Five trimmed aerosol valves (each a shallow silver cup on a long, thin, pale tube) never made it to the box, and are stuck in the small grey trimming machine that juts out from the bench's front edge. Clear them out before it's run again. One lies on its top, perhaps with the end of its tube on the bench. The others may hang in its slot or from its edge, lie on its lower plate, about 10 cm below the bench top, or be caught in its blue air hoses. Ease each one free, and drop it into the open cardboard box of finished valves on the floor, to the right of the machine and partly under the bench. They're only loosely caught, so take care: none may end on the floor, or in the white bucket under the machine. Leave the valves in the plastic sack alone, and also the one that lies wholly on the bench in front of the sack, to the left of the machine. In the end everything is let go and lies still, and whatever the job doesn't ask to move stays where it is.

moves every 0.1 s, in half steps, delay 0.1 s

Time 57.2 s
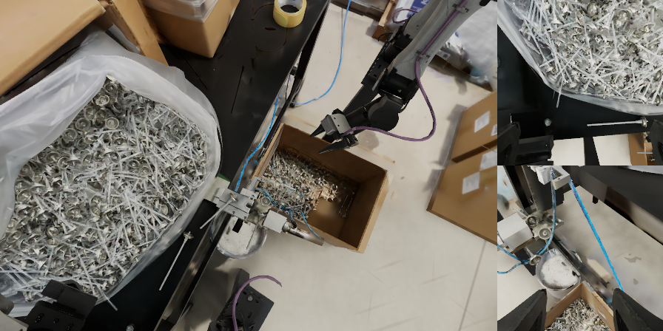C576 R546685312423555469462499592046 L422621222459587526552499586090

R474496482500494500500
R451494467503488498500
R440492455503486498500
R435496446506480495500
R440506445510474493500
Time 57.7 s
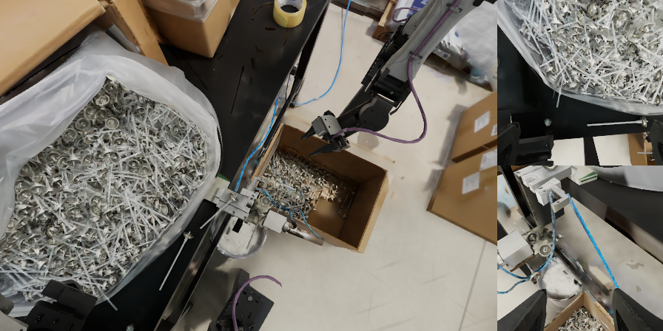C576 R537681308422553467462501592046 L422621222459587526552499586090

R438512446510472490500
R460518460510476490500
R464520457510474490500
R458520454513472491500
R441516447513472491500
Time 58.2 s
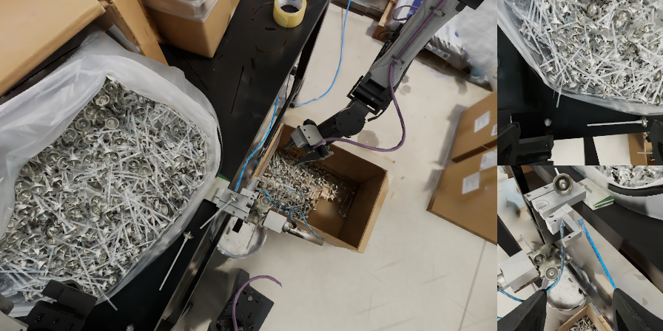C576 R525679301425554461454501589046 L422621222459587526552499586090

R458516459510476493500
R460518460508476491500
R459524458512474489500
R441522449512472489500
R458520464508478491500
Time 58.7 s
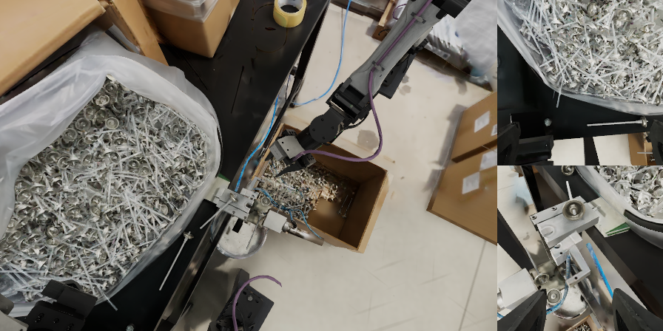C576 R513677293430555455446500584046 L422621222459587526552499586090

R466524463510476490500
R470530462511476487500
R462530458509476488500
R465526466508480491500
R481530477508482491500
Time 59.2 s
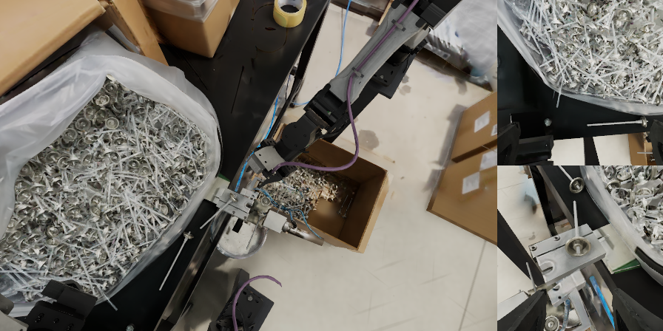C576 R502675286434556450439499580046 L422621222459587526552499586090

R489536478508484491500
R492540479507486490500
R490540480506488491500
R491538482506488491500
R492536486505490494500
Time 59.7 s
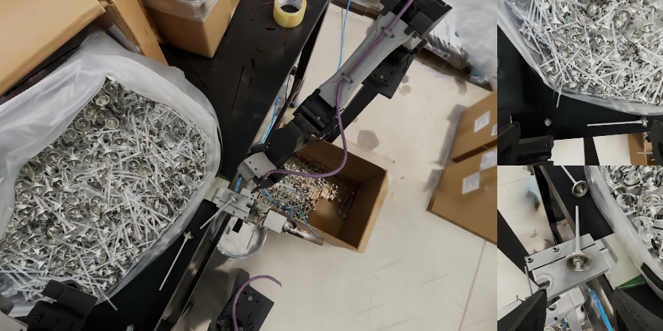C576 R497677282436558449437499577046 L422621222459587526552499586090

R491534484505490494500
R491532484504490495500
R492532486504490495500
R497530490504490495500
R500528493505492494500
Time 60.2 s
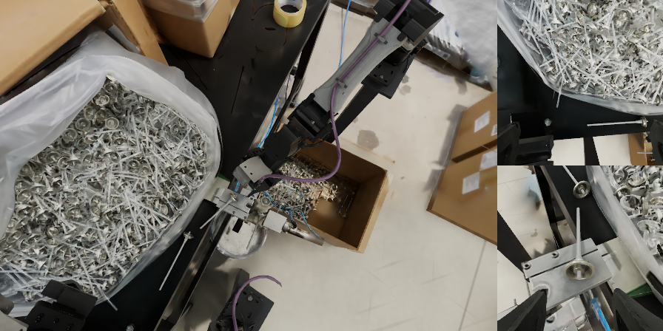C576 R495678280437558449436498577046 L422621222459587526552499586090

R502526493504492495500
R501524494504492495500
R504526495504492495500
R504526495504492495500
R502522496504492495500
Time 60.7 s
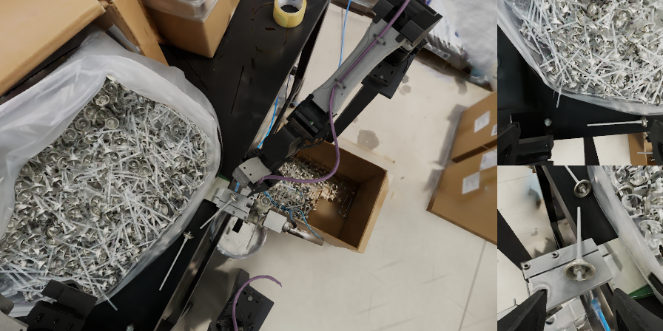C576 R495679280438559448435498576046 L422621222459587526552499586090

R503516498502494496500
R502506499
hold
hold
hold
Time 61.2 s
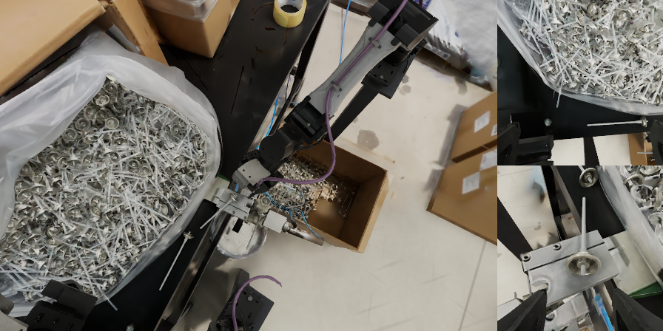C576 R496682280441561447433499574046 L422621222459587526552499586090

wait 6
R487506489
R478514484
R478516484
R485524489
R487524492
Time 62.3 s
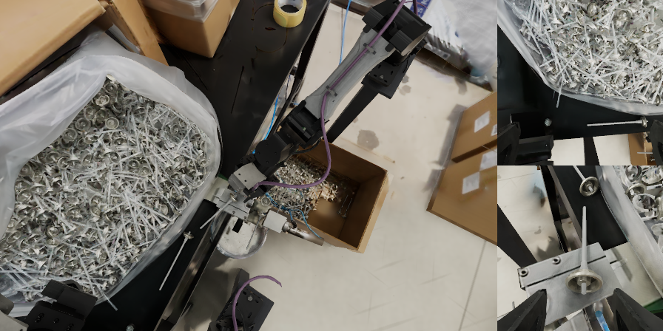C576 R493682277440560446432499574046 L422621222459587526552499586090

R486520491
R487518492
R489520495
R491520494
R491522494
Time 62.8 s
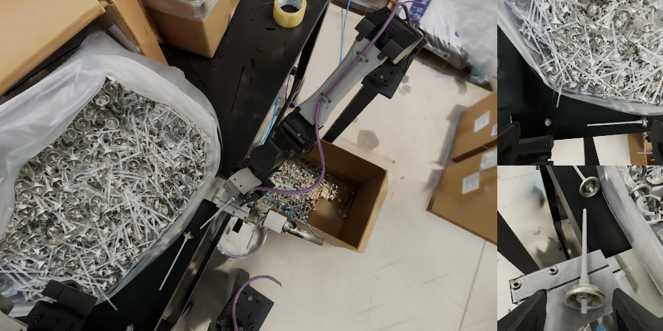C576 R490685275440559446433499574046 L422621222459587526552499586090

R493520498
R496516501
R500512503
R500510503
R500510503
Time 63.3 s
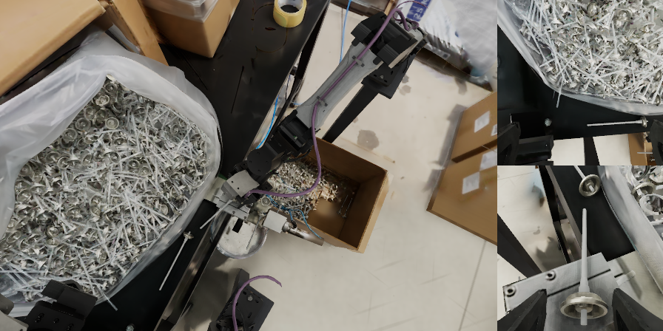C576 R489686274440560446433499574046 L422621222459587526552499586090

R500510503
R500510503
R502508503
R501504502
hold
hold
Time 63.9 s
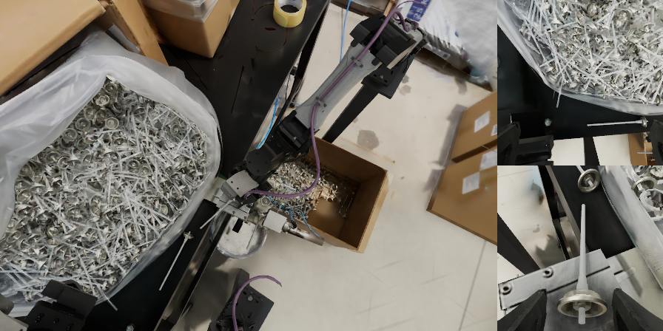C576 R489688274441561447433499574046 L422621222459587526552499586090

R500500500501500502474
R502500499501500502474
R500500500501500502487
R502500499500500500490
R502500499500498500490
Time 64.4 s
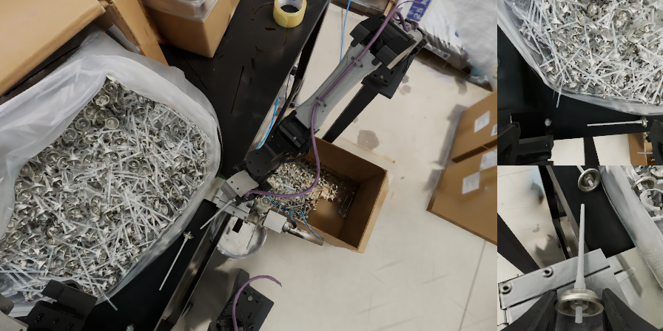C576 R489688274441561447433499574031 L422621222459587526552499586090

R502500499500498500490
R504486502
R509472506
R518454514
R525434521
R546422536
R560416541
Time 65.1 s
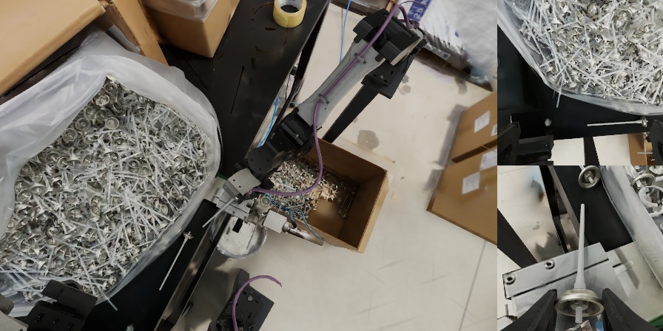C576 R491686276442562448432498574031 L422621222459587526552499586090

R552422534
R552428531495496504490
R558436535495494504490
R572444541496490501490
R575442542495488504490
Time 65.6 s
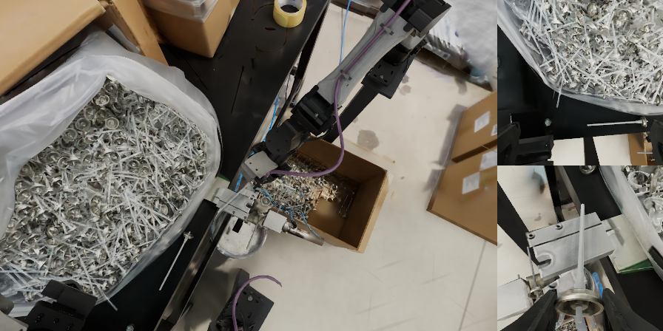C576 R500680285444565449432498573031 L422621222459587526552499586090

R574442540494486505490
R574448540494486505490
R553454525492490506490
R553462525492490506490
R558468532492488506490
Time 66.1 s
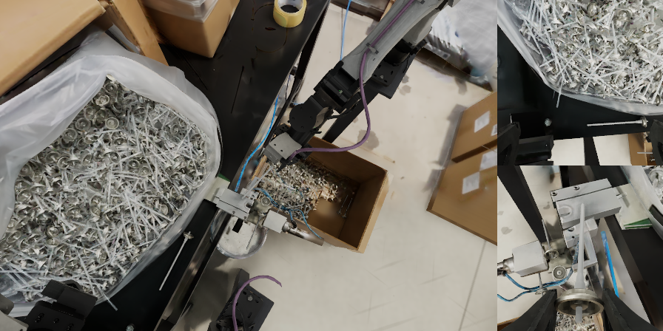C576 R516676295449567447427499569031 L422621222459587526552499586090

R572474544495486504490
R552470531494488505490
R548472529493488508490
R552484534492488506490
R565498549495488504490
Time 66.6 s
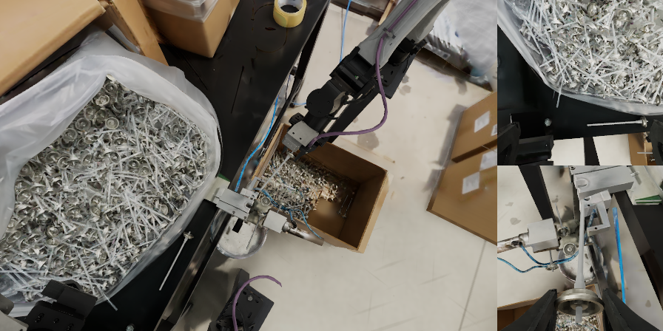C576 R528677303454568444423500564031 L422621222459587526552499586090

R546490536494490505490
R539492533494490505490
R539500533492488506490
R546512543494488505490
R540508535494490505490
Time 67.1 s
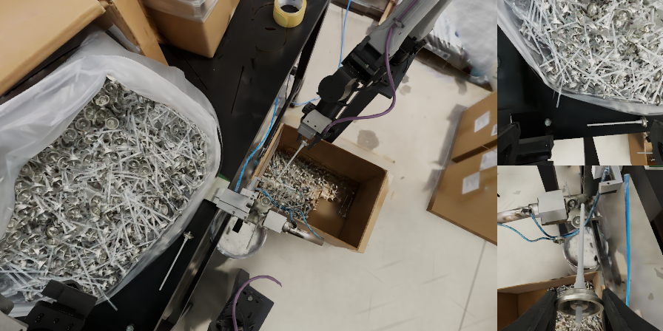C576 R538682313458570442420501559031 L422621222459587526552499586090

R528502522492490506490
R518496514492490509490
R515498514492490509490
R515498514493492508490
R513496511494492505490
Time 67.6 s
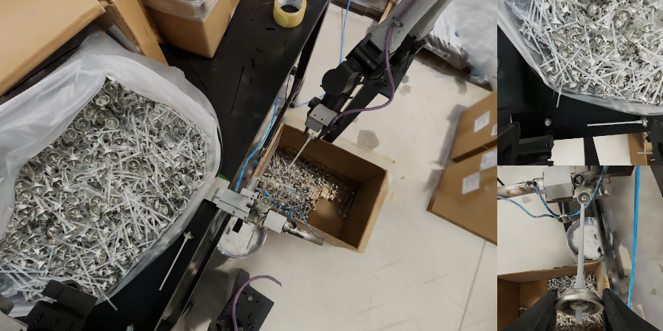C576 R544688319461571441417501556031 L422621222459587526552499586090

R510494507494494505490
R510494507494494505490
R513498508495494504490
R513500508495494504490
R513500508495496504490
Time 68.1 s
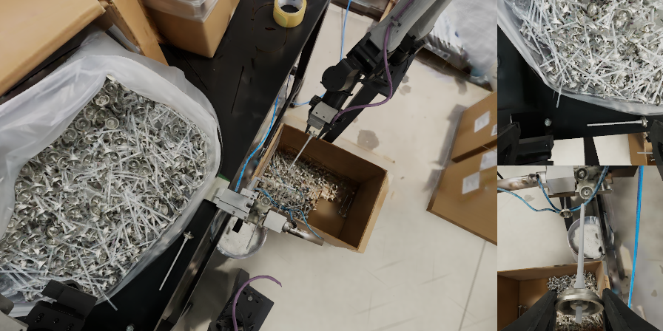C576 R545689321462570440416501554031 L422621222459587526552499586090

R511498505495496504490
R507496502
R506492501
R506494501
R506494501
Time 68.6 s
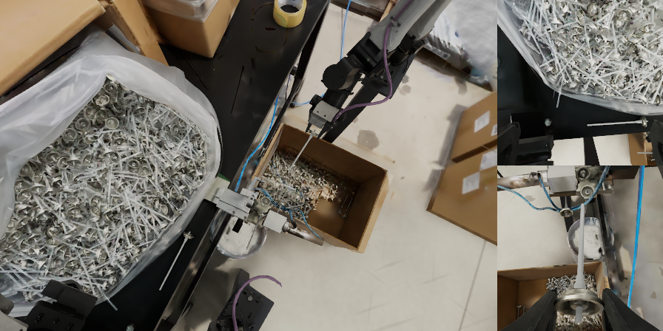C576 R546690322462569439415500553031 L422621222459587526552499586090

R506496501
R506496501
R503494500
R502492499
R499492498
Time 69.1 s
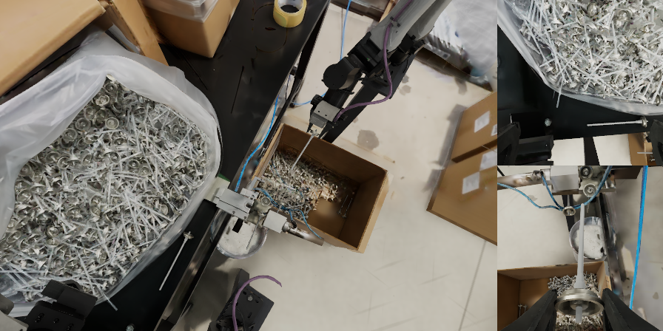C576 R547690322463569438415501552031 L422621222459587526552499586090

R499492498
hold
hold
hold
hold
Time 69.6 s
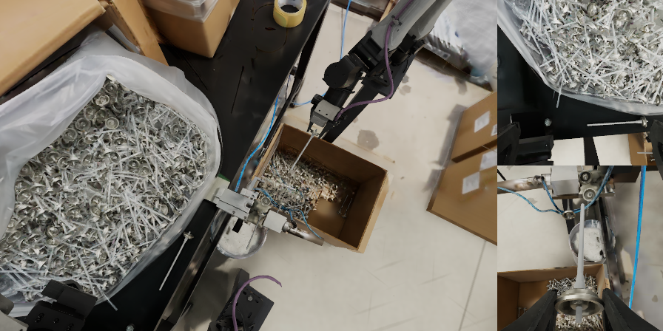C576 R546689322462568437415501552031 L422621222459587526552499586090

hold
R501502502502500499516
R501502502502500499516
R501502502502500499512
hold
hold
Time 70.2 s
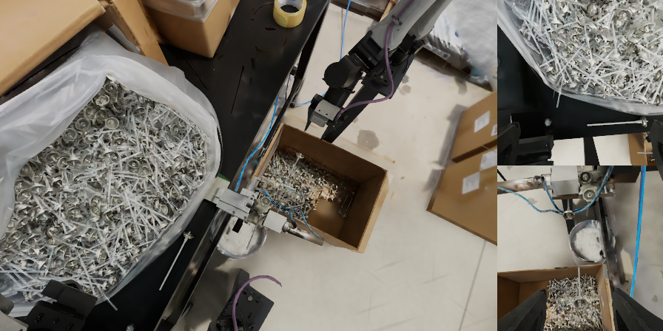C576 R546689322462568437415501552046 L422621222459587526552499586090

hold
R488528494496498501480
R475554486492494503480
R471562484491492504489
R465562476487490509500
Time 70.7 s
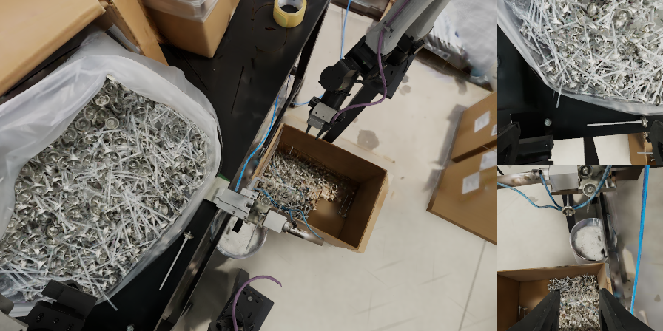C576 R546696322465569437414503552027 L422621222459587526552499586090

R453544463480488517500
R444544454477486519500
R445546451475486521500
R446546450475486521500
R452546451475486521500
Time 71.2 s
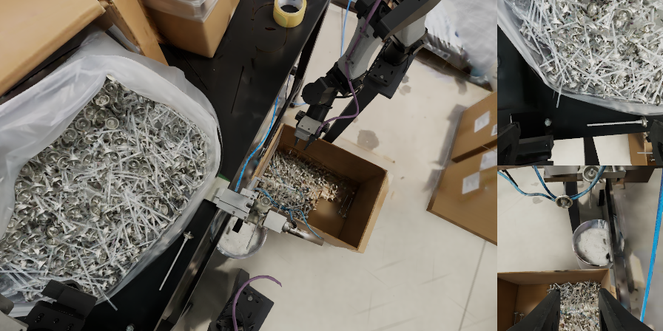C576 R539711318467565431412504546026 L422621222459587526552499586090

R453548450474486519500
R456550450473486517500
R460552452475486516500
R465552452476484515500
R467556452476484515500
